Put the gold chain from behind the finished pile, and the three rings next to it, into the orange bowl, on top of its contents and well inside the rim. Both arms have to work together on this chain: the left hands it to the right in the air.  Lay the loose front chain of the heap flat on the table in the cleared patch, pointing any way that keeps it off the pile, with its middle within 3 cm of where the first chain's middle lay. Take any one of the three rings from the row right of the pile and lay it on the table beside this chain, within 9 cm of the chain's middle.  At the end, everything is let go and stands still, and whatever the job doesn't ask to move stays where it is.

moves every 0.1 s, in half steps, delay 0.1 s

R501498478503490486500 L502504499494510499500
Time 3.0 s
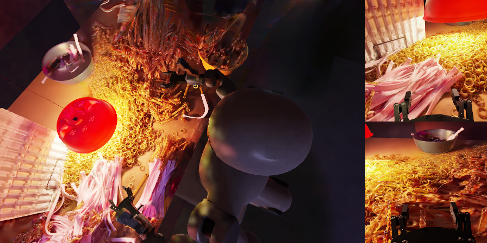C570 R475717394404524515516502599071e594710327 L426720244429526565568500574071e551702193

R502496454506482475500 L502508499488520496500
R501490445508478471492 L500508496485522495495
R501494445507476470492 L498506497486522497495
R502492447508476471491 L500508496486522497494
R501490448508476471495 L500510496485522495500
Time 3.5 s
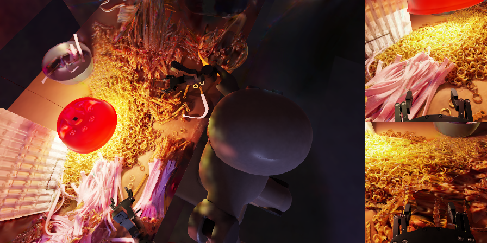C570 R476716381412547500498496600062e597707338 L428722244444536575581505558066e543700184

R499492449508476471494 L498510497485524495500
R497490450509478473500 L498508497486524497500
R499490449508478471494 L498508497488522496495
R499488449508476471500 L501510497488524496495
R498488452509476473494 L499510498486524497494
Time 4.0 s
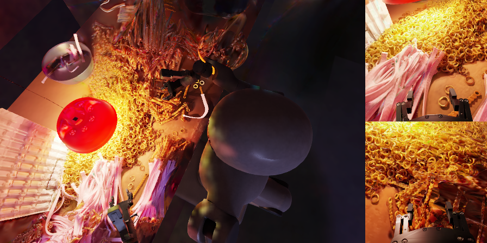C570 R476716367430570487476494597053e594698358 L429725243463548580592507539060e531696174

R500490451509476473500 L499510498486524497500
R499490444509474473494 L500510500486524497500
R500490446508472474500 L499510498486524497500
R498492471506486482500e477354608 L499506498492514498500e462462469
R499494472510488482500e463360589 L496506498493512500500e461456468
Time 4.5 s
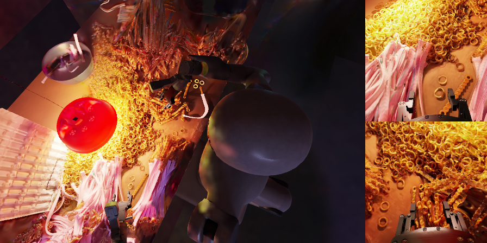C570 R476714353448582476455497589046e584681379 L429727243479556580598508520057e518689167

R501496452508480479500e437374569 L504518495486520497500
R495492447507476484495e432414542 L502516496486524497494
R489488444505476492495 L499512498487524498494
R484490437499476498495 L499512498487524498494e436446483
R486494431496476500500 L499512498487524498500e434438484
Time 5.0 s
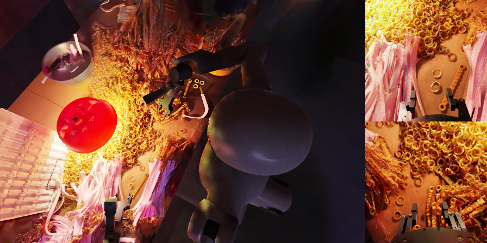C570 R476713340463588471440501580042e573662391 L431730243495564577600506501052e507682163

R486498431493478504500e463492501 L499518494485526498500
R485498430491478508500e471492502 L499516498489526497500
R485500434490480511500 L496512500490524499500
R487500430490480511500 L496512500488524500500e450480514
R489502429489478509500 L495512503491524501495e451482516
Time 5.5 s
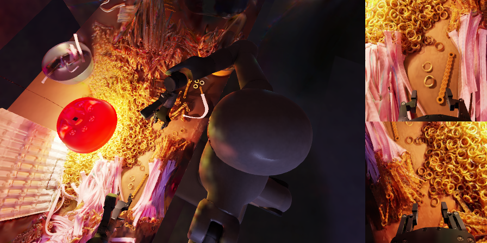C570 R472713321465583456424502565040e564663390 L432736243515573567597502475050e493675165

R490502426488478507500 L496516498489524502495
R494502459493488504500 L497508502496514500500
R494502464496488505500 L497506507497512499500
R491502459494488506500e477498498 L499512503496516500500e468482513
R493500455491488505500e476500496 L498512504496516500500
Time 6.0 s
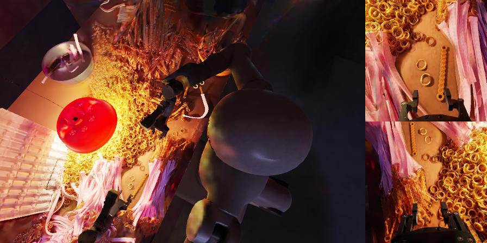C570 R470713307467577446416502554040e558665389 L432739243526576559591500459046e484673168

R494500478497492502500 L494506499496508500500
R496500482497494502500 L496504500498506501500
R494498478498494504500 L498506501498508501500e483486506
R497502476498492504500 L500506500498508501500
R497502480497494502500 L496504498498506501500
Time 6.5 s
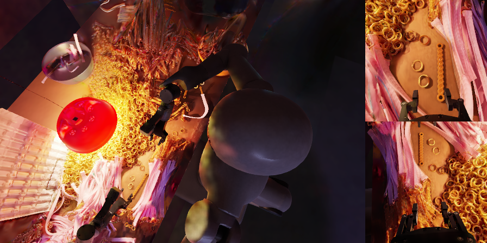C570 R469713302468574441412501548040e555666388 L432741243530578555588500452046e480670171

R498500485497496502500 L497504499498506501500
R498500482497496502500 L498504501498506501500
R498502482498494501500 L499504503498506501500
R498502485 L499504503
R499500491 Le489488505
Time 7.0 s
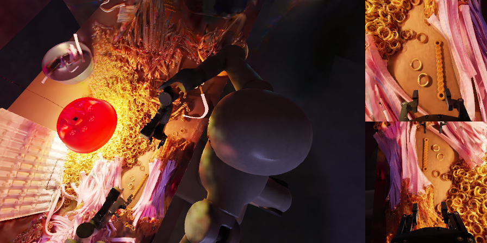C570 R468713298470573439411501545040e553667387 L432742243532579552585500448046e477669172

Le490488504
L495500496
L494498499
hold
hold
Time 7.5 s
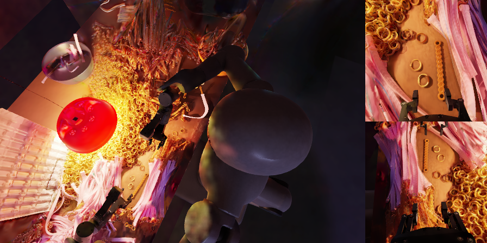C570 R468713298470573439411501545040e552667387 L432743243532579552585500448046e477668172

hold
L504502502500502500500
L509506506
L510506508
L511506510499500498495
L512508509499500498495e494484499
L512508509e492480498
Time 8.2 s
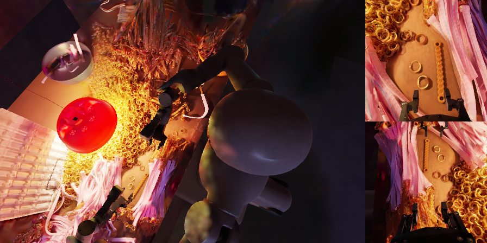C570 R468713298470573439411501545040e552667387 L434744245533579552585499448042e476667172

L509504504
L510504508
L510504508
L510506505
L513508506
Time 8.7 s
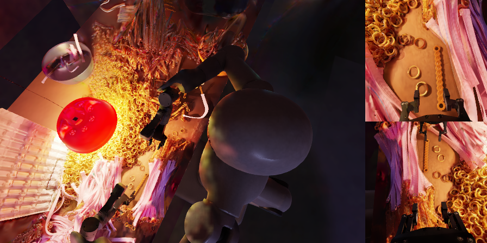C570 R468713298470573439411501545040e552667387 L435745246533579552585500448042e476665171

L512508504e494486499
L512508504500502500495e493484500
L509504506500502500495
L510502508
L510504508
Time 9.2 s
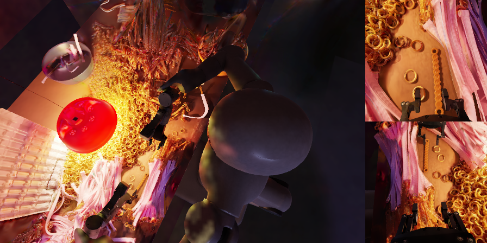C570 R468713298470573439411501545040e552667387 L438747248533579552585499447038e475664171

L511506510
L512508509
L514508508
L515508509
L511508507e494490501
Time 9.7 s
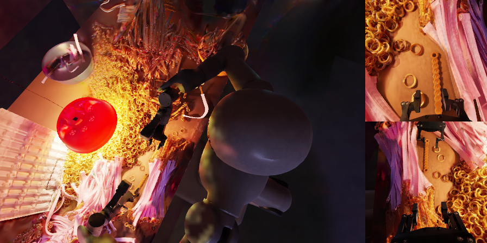C570 R468713298470573439411501545040e552667387 L440748250533579552585500447037e475664171

L511510507e492490502
L509506506
L509504506
L507510503500502500495
L507514503500502500495
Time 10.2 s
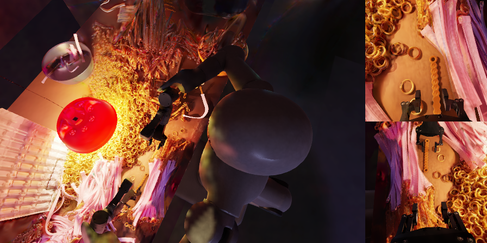C570 R468713298470573439411501545040e552667387 L442750251533579552585500447036e475663172

L508514505
L506514501
L503516501
L503514501
L504512502
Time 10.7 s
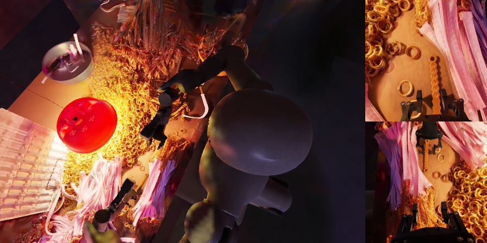C570 R468713298470573439411501545040e552667387 L442753252533579552584500447033e474664172

L503510501
L503510501
L504512500
L504512500e493494504
L500500500
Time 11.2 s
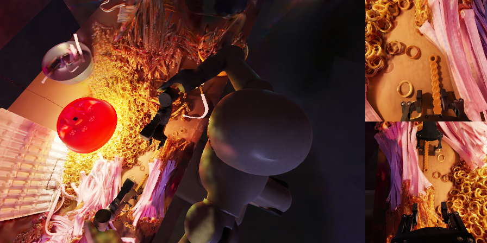C570 R468713298470573439411501545040e552667387 L442754253533578553584500446033e474664173

L500500500500500500500
hold
hold
hold
L502502499500500500475
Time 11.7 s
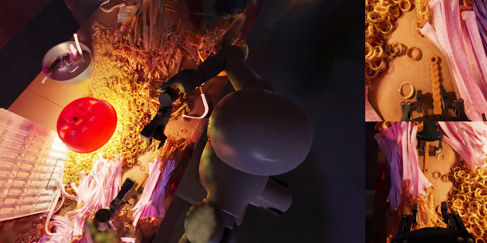C570 R468713298470573439411501545040e552667387 L442754253533578553584501446033e473664173

L502502499500500500475
L502502499500500500484
L502502499500500500494
L502502499500500500495
L502502499499500498495
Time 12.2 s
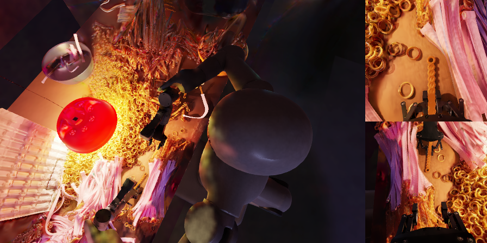C570 R468713298470573439411501545040e552667387 L442754253533578553584501446014e473663173

L502490499
L499478498
L499452503
L498432508
L503428520502498503490
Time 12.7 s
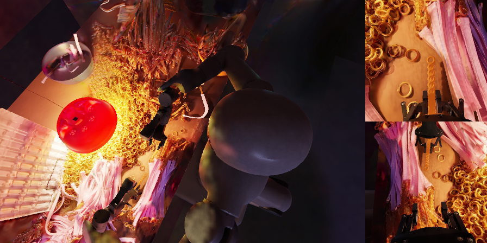C570 R468713298470573439411501545040e552667387 L443747252534578552585499447014e474661171

L508432528
L519442538501498502490
L526450545501496502490
L531456551501496502490
L531460551501496502490
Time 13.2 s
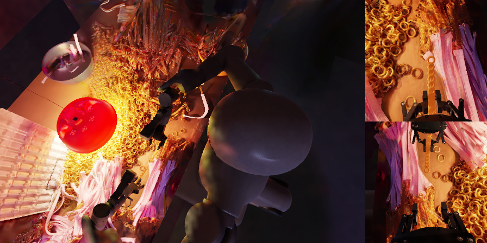C570 R468713298470573439411501545040e552667387 L449734261531579553587499451014e476657169

L518474533
L515476528501498502490
L515474533
L519472535501498502490
L512482523
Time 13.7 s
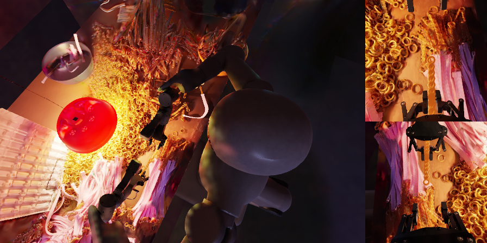C570 R468713298470573439411501545040e552667387 L454729269529579554589499454014e475656169

L510484520
L508484521
L509484523503500501490
L507486519
L508486516
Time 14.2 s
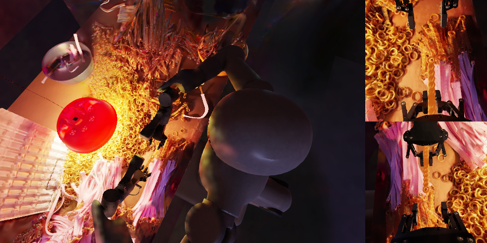C570 R468713298470573439411501545040e552667387 L456727272529579554589498454014e475656169

L508486516501500502490
L508486516
L506486517
L503488512
L500492507
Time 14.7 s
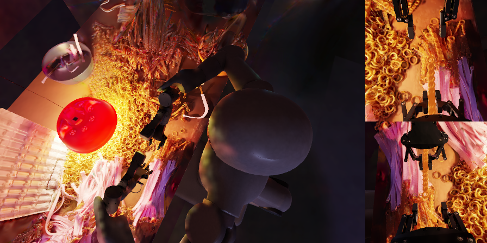C570 R468713298470573439411501545040e552667387 L458725275529579554589499455014e474657170

L499494506
L499494506
L499494506
L499494506
L499496503
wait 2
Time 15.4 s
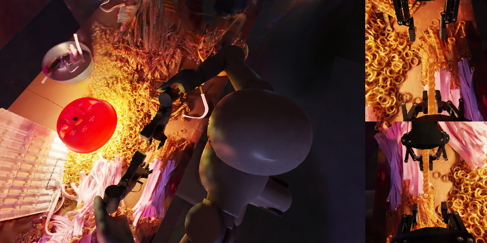C570 R468713298470573439411501545040e552668386 L458725275528579554589499455013e474657170

hold
R491516482497502502500
R484530463493504504500
R494528468494504501500
R496524474496504500500
R491524475
R493524474496502500500
